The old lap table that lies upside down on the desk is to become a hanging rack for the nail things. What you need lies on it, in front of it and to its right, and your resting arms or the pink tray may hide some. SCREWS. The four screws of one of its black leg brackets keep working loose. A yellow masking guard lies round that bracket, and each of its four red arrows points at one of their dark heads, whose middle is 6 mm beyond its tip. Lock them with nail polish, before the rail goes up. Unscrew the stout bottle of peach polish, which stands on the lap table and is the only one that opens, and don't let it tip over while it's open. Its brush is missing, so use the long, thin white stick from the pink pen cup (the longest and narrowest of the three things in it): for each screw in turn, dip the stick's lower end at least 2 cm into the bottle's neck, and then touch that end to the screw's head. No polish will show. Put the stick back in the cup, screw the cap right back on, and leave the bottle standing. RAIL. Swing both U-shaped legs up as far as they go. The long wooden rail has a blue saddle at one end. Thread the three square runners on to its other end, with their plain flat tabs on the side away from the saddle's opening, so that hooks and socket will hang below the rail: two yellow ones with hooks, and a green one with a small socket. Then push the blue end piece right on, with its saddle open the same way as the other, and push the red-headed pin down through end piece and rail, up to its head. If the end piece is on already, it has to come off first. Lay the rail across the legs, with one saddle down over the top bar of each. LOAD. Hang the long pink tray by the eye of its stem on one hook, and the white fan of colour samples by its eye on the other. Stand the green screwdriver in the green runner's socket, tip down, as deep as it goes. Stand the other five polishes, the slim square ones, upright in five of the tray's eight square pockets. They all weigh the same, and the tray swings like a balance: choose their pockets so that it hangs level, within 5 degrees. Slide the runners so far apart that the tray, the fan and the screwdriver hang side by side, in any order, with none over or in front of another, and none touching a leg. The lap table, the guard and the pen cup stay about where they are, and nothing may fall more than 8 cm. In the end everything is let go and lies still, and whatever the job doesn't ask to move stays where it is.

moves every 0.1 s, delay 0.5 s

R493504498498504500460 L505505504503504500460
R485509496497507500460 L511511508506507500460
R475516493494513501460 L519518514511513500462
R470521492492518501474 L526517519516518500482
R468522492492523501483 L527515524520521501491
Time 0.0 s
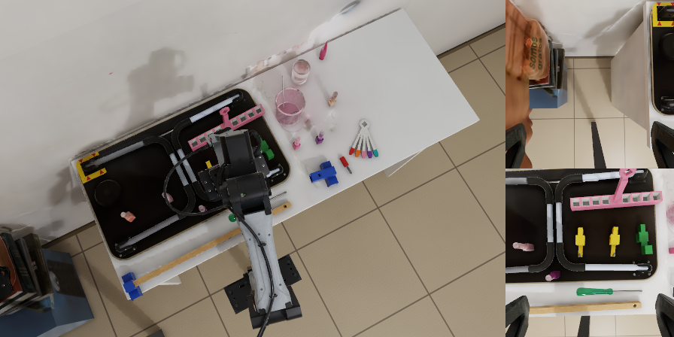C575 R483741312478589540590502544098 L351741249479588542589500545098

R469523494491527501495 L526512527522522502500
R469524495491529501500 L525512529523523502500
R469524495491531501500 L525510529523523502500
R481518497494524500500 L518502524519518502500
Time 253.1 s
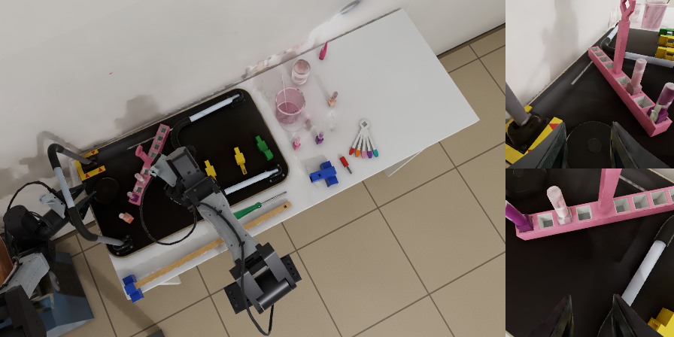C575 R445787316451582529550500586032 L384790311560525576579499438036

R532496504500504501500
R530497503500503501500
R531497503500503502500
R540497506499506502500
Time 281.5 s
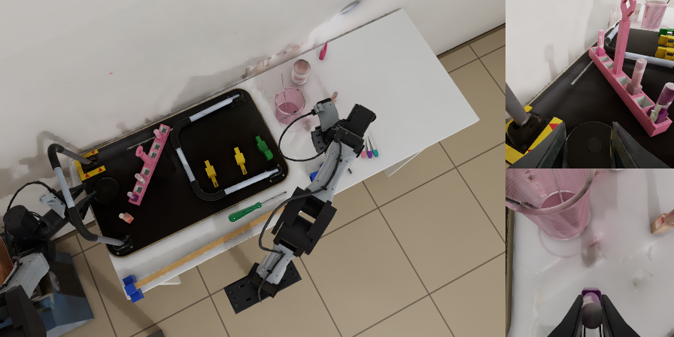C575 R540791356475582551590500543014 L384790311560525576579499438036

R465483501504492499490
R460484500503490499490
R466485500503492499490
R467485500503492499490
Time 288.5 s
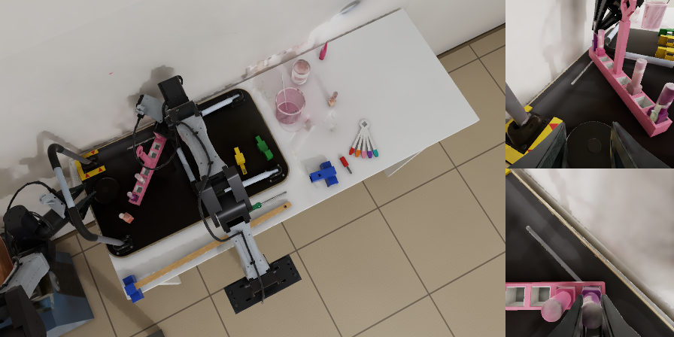C575 R428794360446582519531499595014 L384790311560525576579499438036

R500497500
R500497500
R500497500
R500497500
R500497500
R500497500
R500497500
R500500500
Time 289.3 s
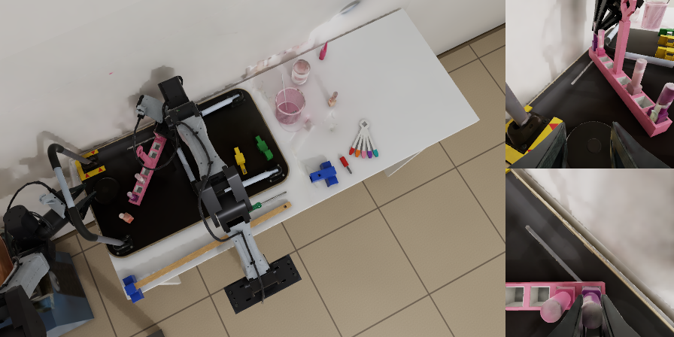C575 R428794360446582519530498595014 L384790311560525576579499438036

R499504499
R499503499501500500514
R499502500501500500507
R500499501501500500505
R500498501
R500498500
R500498500
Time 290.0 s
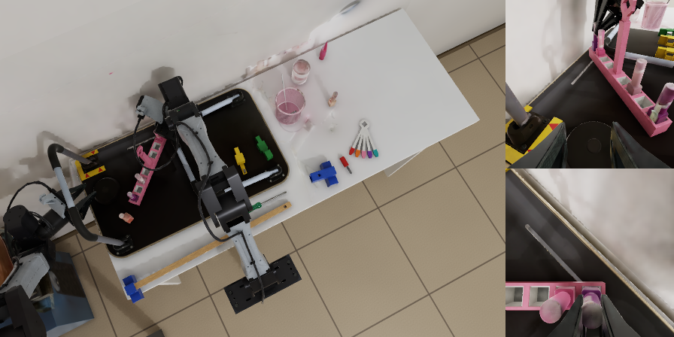C575 R428795360446582519530498595015 L384790311560525576579499438036

hold
R506491499
R512484497
R517477496
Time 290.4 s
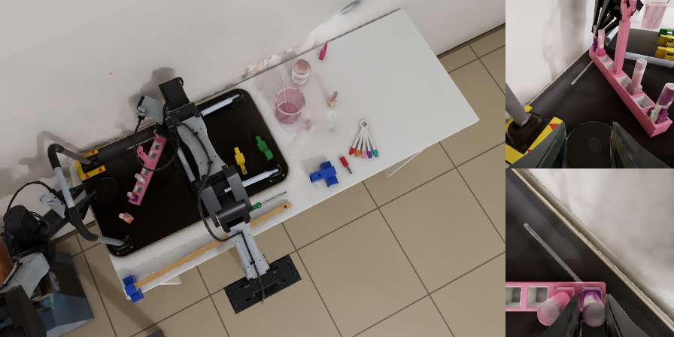C575 R428795360446582519530498595021 L384790311560525576579499438036

R521472494499501500500
R523472492
R522475488498502501500
R525483478499503502512
R530491469500505503512
R524494476500504503507
R523492483503505505500
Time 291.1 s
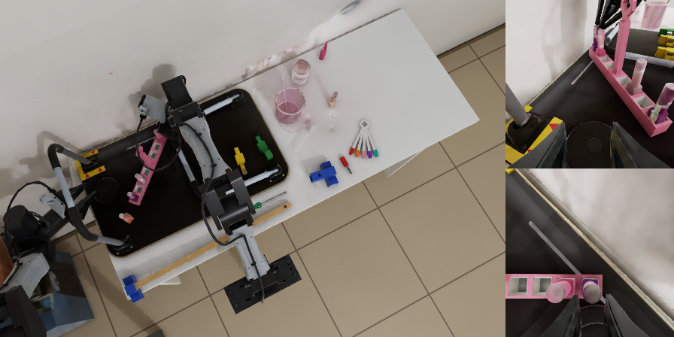C575 R432789359446582521530496595021 L384790311560525576579499438036

R522493486505506507500
R526499480503507506500
R531496485505509507500
R533493493507510508500
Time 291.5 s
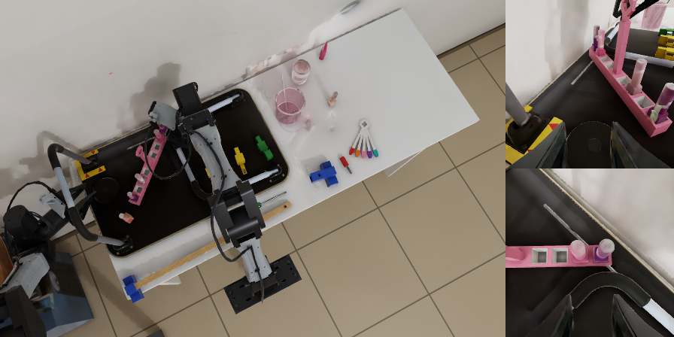C575 R442786349447582521533497594032 L384790311560525576579499438036

R534495495506510508500
R536496503506510509500
R536497509507510509500
R539498511507510509500
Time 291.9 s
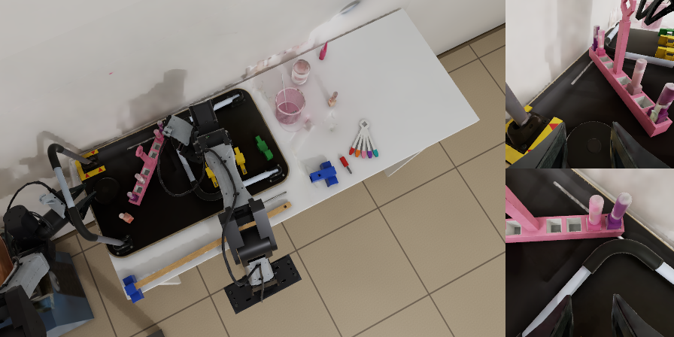C575 R450787342446580526538496592032 L384790311560525576579499438036

R526497509506506507500
R526495509507506507500
R529495510508506508500
R538498509508508508500
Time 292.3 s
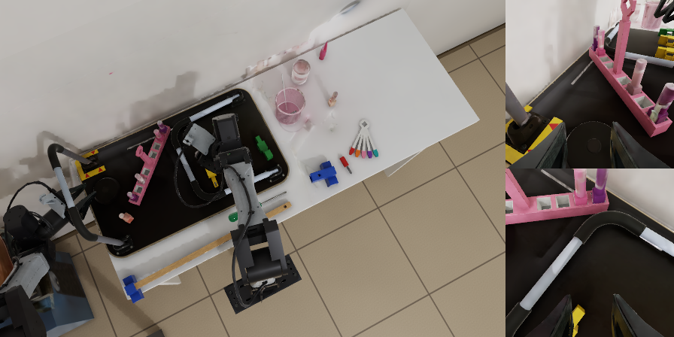C575 R463788340445575536549494587032 L384790311560525576579499438036

R529497509506506506500
R527496509507505506500
R529495509508505507500
R539499509508507508500
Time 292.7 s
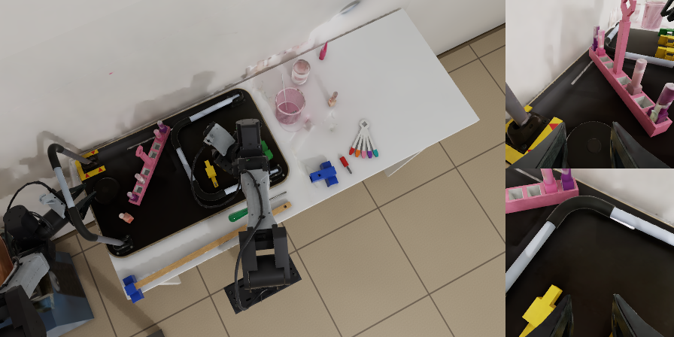C575 R474789341444570545557493582032 L384790311560525576579499438036

R530498507506505506500
R528497508507504506500
R529500508507504506500
R538504508506506507500
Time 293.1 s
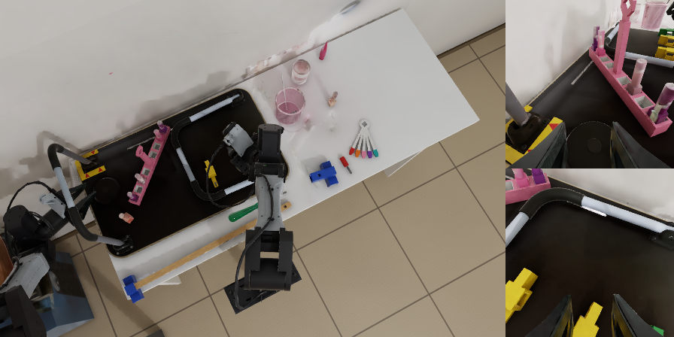C575 R485790343445564553565492576032 L384790311560525576579499438036

R530506506504505506500
R528506506504504506500
R530506506504505507500
R539507507505506508500
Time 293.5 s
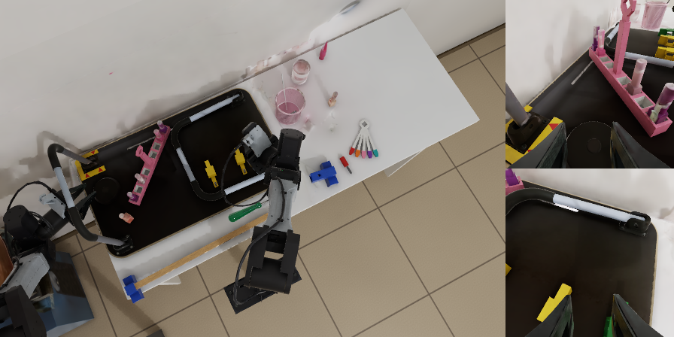C575 R496789345447558562571490569032 L384790311560525576579499438036

R530508505503505506500
R529506506504504507500
R531504507504505507500
R539506508505507508500
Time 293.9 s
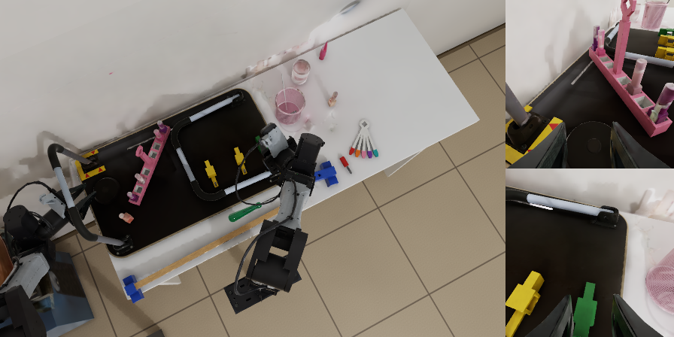C575 R507789347450552569577490563032 L384790311560525576579499438036

R533504508504506507500
R532500510505505507500
R535498512506505507500
R544499512506508508500
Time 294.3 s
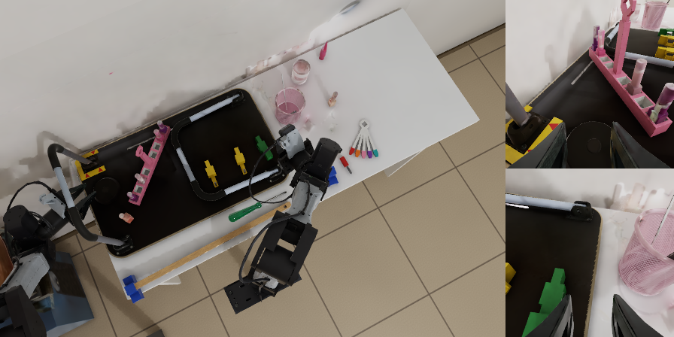C575 R518792348453547575582491557032 L384790311560525576579499438036

R534501508504506507500
R531501512504505507500
R532500518504504506500
R538502522504505507500
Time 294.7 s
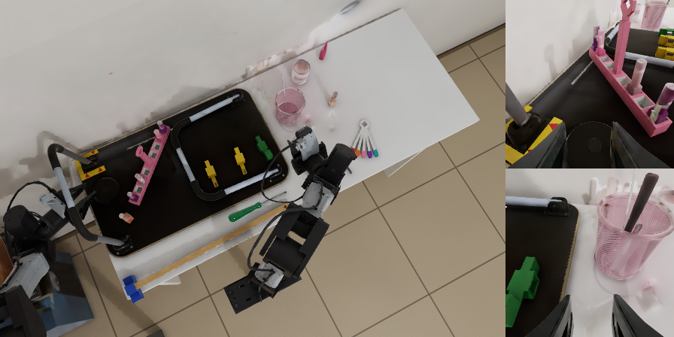C575 R529793350457542580586493550032 L384790311560525576579499438036

R538504527503505506500
R533504532502503506500
R530504536501502505500
R520504525501501504500
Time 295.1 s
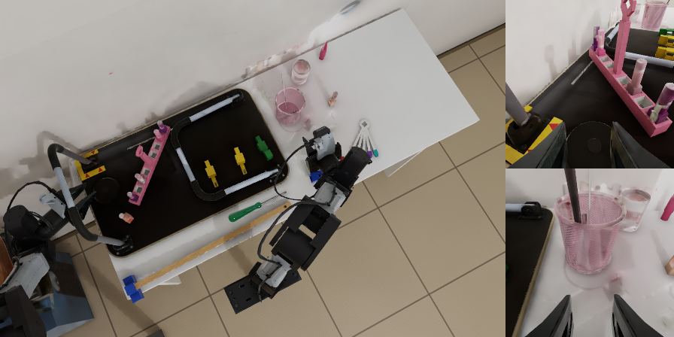C575 R540794353461537584590495544032 L384790311560525576579499438036

R516506521499501505500
R513509519498501505500
R515509522498501505500
R513511519497501505500
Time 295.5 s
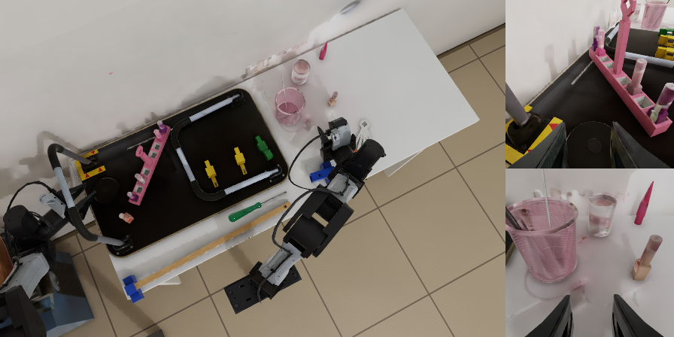C575 R552794362464532587592495540032 L384790311560525576579499438036

R510513515496501506500
R507514512496501506500
R506514510496501506500
R505514509496501505500
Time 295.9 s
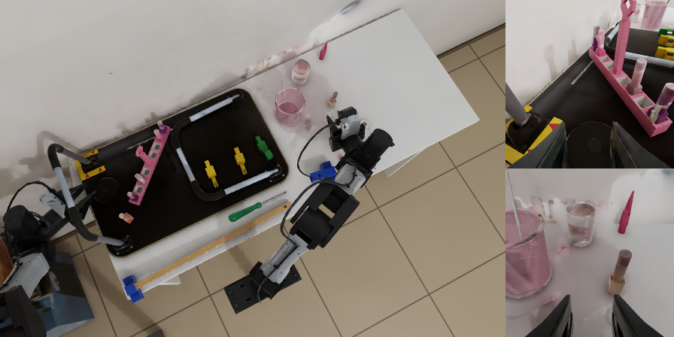C575 R558792370465530589592493539032 L384790311560525576579499438036

R504513510496501505500
R504513510496501505500
R504513510496501505500
R502514508496500505500
